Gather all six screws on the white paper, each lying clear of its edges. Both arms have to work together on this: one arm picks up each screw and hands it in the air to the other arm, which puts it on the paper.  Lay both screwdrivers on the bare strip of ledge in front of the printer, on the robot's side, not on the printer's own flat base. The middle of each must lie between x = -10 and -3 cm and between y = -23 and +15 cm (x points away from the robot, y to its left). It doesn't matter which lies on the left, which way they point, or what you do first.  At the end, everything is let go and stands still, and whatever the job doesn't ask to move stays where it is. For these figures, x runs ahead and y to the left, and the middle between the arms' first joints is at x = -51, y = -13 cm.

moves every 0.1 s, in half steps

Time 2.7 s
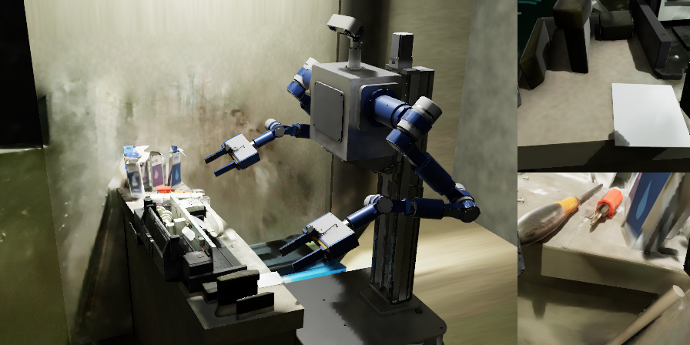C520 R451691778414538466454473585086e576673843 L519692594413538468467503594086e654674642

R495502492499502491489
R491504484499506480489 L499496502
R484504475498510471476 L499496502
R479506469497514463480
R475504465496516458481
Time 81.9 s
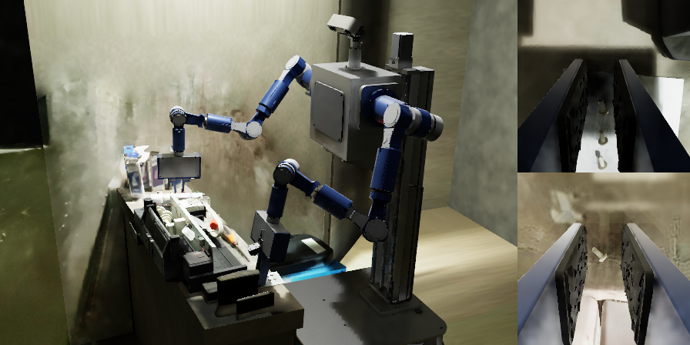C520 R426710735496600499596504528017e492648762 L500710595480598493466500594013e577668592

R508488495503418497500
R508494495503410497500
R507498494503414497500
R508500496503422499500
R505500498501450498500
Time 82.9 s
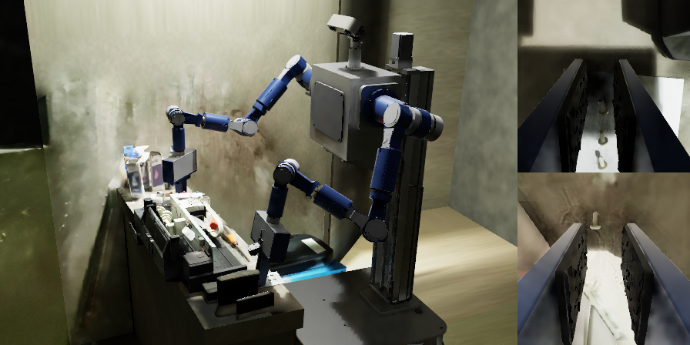C520 R429709733500600500544500590017e488647767 L500710595480598493466500594013e577668592

hold
R501504496
R500508494
R500512494
R503518492
R502514494
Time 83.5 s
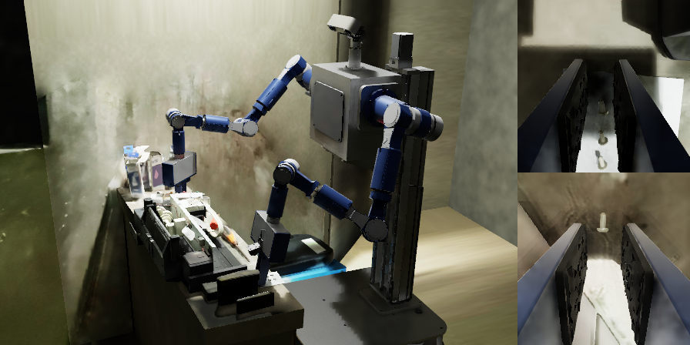C520 R428712732500600500545500590017e489648767 L500710595480598493466500594013e577668592

R501510498
R500504500
hold
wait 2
R500500500502500501495
R500500500502500501495
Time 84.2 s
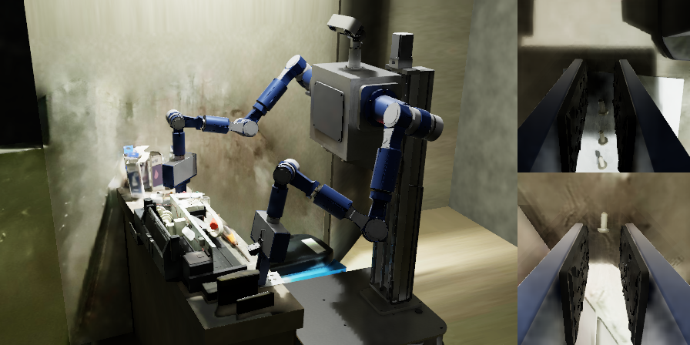C520 R428712732499600501545500590015e489648767 L500710595480598493466500594013e577668592

R500500500500500500494
R500500500500500500495
R500500500500498500495
R500500500500498500495
R500500500500500500495
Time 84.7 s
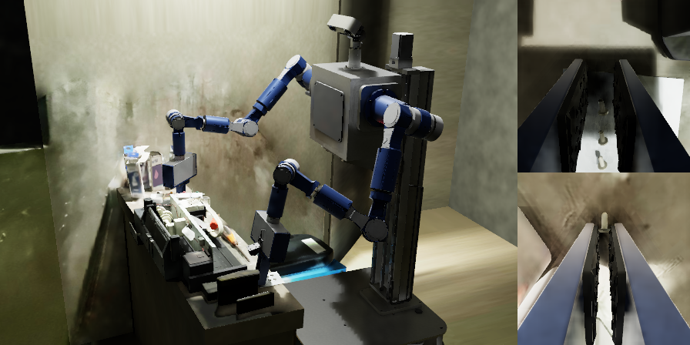C520 R428712732499600501544499590004e489648767 L500710595480598493466500594013e577668592

hold
hold
hold
R500500500500500500507
hold
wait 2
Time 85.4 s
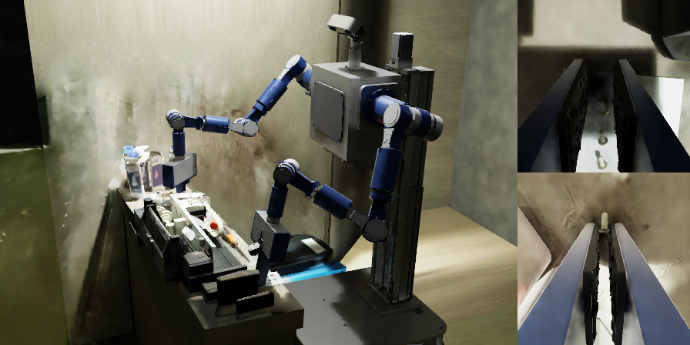C520 R428712732499600501544499590004e489648767 L500710595480598493466500594013e577668592

hold
R499496502 L500492500
R499490504 L499484502503500499500
R500466506496490499500 L497452509508500501504
R500446511494482500500 L494424517512500502500
R504426506487468500500 L482420542520502503505
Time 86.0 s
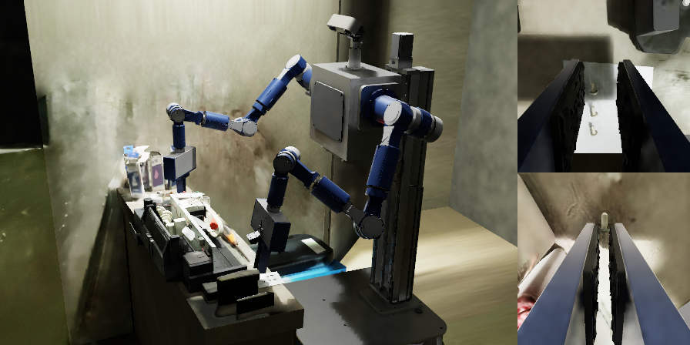C520 R429704733500600497535503594004e488648768 L500700598480598500466493594017e572665593

R509412499480456497500 L473424567530502505500
R529426472473456499500 L464442593537504505500
R547446447468460499500 L455460609540504506500
R567464427465462498500 L452468619542504507500
R573472418462464499500 L454470619540504506500
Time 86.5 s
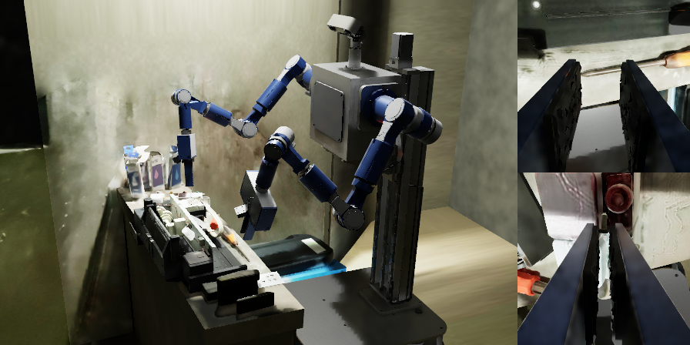C520 R440689721507595471498529596004e489651769 L489687624475591534471460587019e561663602

R579476414463464497500 L454472619540504506500
R576476415463466497500 L455470618542504507500
R577480413461476496500 L455470618542504507500
R577484413462484494500 L455470618542504507500
R579486412462490492500 L458474614540504506500
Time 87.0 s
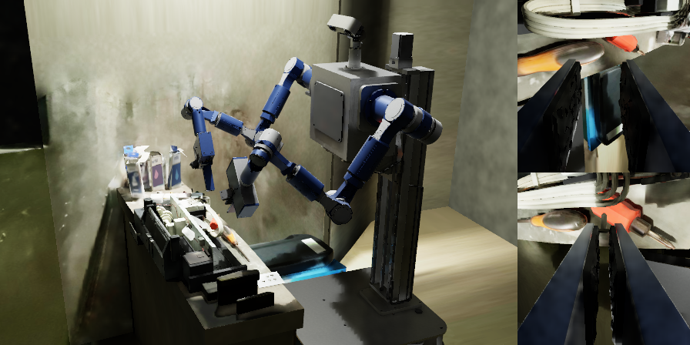C520 R460684698520580443479560577004e501658763 L476678655471570566477428566019e556665616

R579488412460492492500 L459476611537504505500
R575490419465494491500 L471492590525504503500
R569490423467496492500 L481506570516502502500
R550492446477496494500 L491510541508500501500
R531496467485498494500 L499510521
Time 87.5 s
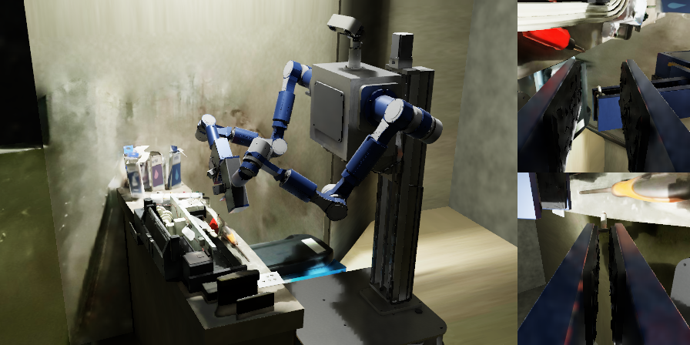C520 R476682679528560425480580556004e516664758 L471678673472557577480418553019e555666626

R514498486492498499500 L501506509
R505500498 L500504504
L500502500
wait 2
L500504504
L502508507
